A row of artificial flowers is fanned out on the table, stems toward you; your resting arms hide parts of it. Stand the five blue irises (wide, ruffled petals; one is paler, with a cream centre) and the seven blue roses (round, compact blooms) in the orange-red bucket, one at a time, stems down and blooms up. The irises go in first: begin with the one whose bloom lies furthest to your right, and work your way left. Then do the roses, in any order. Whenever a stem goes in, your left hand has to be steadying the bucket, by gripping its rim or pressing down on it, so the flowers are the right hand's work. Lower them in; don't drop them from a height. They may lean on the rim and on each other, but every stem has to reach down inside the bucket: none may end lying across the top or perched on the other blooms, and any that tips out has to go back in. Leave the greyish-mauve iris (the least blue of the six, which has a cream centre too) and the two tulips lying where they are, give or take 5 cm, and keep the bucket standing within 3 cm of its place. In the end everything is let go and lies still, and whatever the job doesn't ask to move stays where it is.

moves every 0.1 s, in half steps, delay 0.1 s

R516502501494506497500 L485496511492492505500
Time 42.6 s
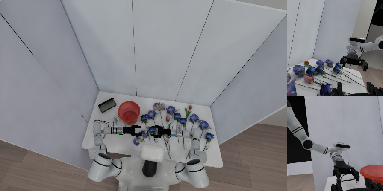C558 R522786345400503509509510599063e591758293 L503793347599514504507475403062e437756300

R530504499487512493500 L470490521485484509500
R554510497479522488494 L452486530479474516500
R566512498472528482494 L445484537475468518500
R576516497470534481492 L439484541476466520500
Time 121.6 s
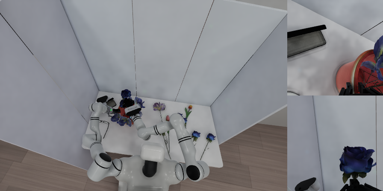C558 R471740392457518588590506543002e554701329 L453804393533589533592461512021e429741315

R483590489491498491498e485562491
R496598480474504480498e491536493
R504598482466508481498
R504600480466506479498
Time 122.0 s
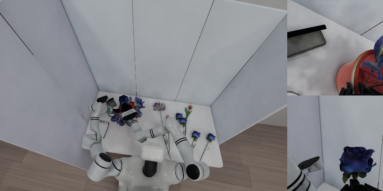C558 R468758390459529587591501542002e549711327 L453804393533589533592461512021e429741315

R502594480468504479498
R500590480468506481498
R498578478473504486498
R496564478477502488498
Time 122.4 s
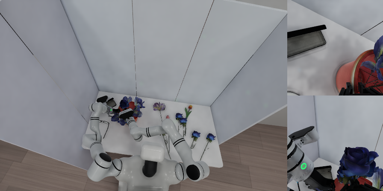C558 R470776388469552580592496538002e544712325 L453804393533589533592461512021e429741315

R499550484483502489498
R497538486487502493498
R495524488492500497498
R495510492e492492497
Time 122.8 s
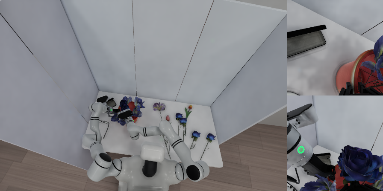C558 R471785386475562574593494537002e540713323 L453804393533589533592461512021e429741315

R496502496e494490499
R496498498
hold
hold
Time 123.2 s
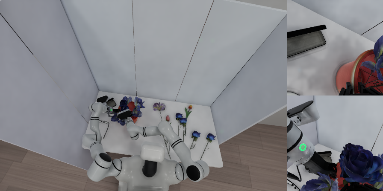C558 R470786385475563573593494537002e539712323 L453804393533589533592461512021e429741315

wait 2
R500500500500500500529
R500500498500500500529
R502500498500500500522
R502500496500500500505
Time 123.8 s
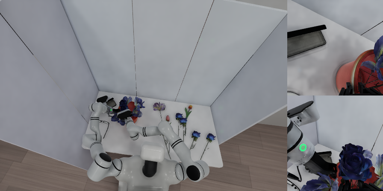C558 R470786384474563573593494537027e540712323 L453804393533589533592461512021e429741315

R512494473496502498500
R520488448492502497500
R521478444492500497500
R524472452492500499500e511456509
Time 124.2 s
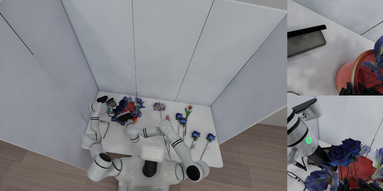C558 R472785377475567570593494538029e541709324 L453804393533589533592461512021e429741315

R532452457488502499500e523442514
R543434462486502497500
R567450468480506498500
R590478468472508496500
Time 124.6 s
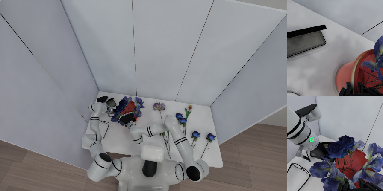C558 R479776366476574563592497538029e548700327 L453804393533589533592461512021e429741315

R612514472467508495500
R620536475467508495500
R620556475467510493500
R614562476469508493500
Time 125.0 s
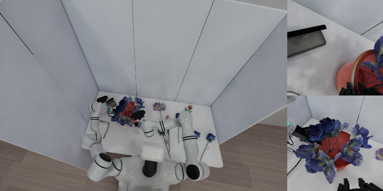C558 R500780360482587546594501535029e565697331 L453804393533589533592461512021e429741315

R612568476469508493500
R612572476471508492500
R611574478471508492496
R608574476469508493500
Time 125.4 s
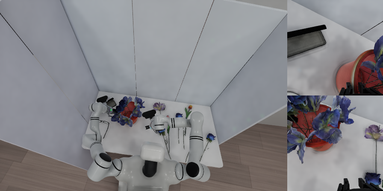C558 R522793355489596527595502531028e582702331 L453804393533589533592461512021e429741315

R608572476469510491495
R610572474467508489500
R594568474469506489500
R578566471471508488500
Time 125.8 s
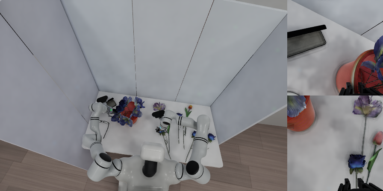C558 R544808351497600506596501528024e592708328 L453804393533589533592461512021e429741315

R544556472479504494500
R524546478488502497500
R509526487494500499500
R501510492
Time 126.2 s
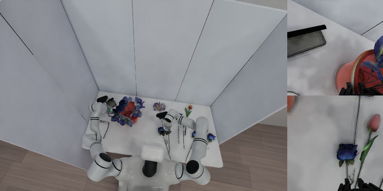C558 R553818348502600495597500525024e593714327 L453804393533589533592462512021e429741315

R497502494
hold
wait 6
R499520508
R495538516
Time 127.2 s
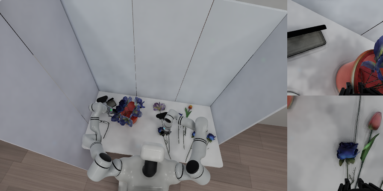C558 R553819347502600494597500526024e592716327 L453804393533589533592462512021e429741315

R493562515
R493574509
R496568498
R496556496
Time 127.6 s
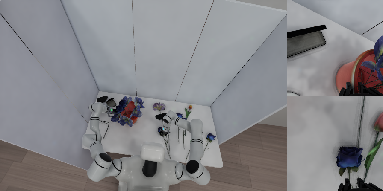C558 R553831350502600494597499525024e587723326 L453804393533589533592462512021e429741315

R498544496
R498536496
R498520500498498502476
R498508500498500500476
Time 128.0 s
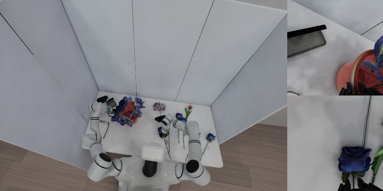C558 R552839349502600493597500526019e584728325 L453804393533589533592462512021e429741315

R498500502500502500486
hold
hold
hold
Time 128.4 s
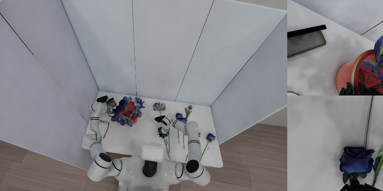C558 R552840349502600492597500526002e584728325 L453804393533589533592462512021e429741315

R502474504
R502446504
R503410506
R505388506
R507392509
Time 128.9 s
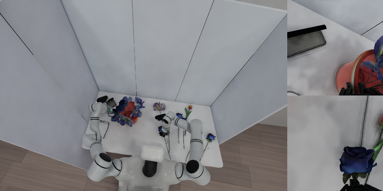C558 R551827348501600492597501526002e588722326 L453804393533589533592462512021e429741315

R507406509
R505448506
R503482506
hold
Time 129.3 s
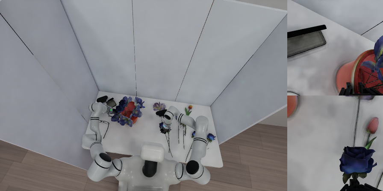C558 R552813349502600493597500526002e592711327 L453804393533589533592462512021e429741315

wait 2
R487474509510500503498
R473450518523500508498
R452424542535496513498
R441408555543496514498
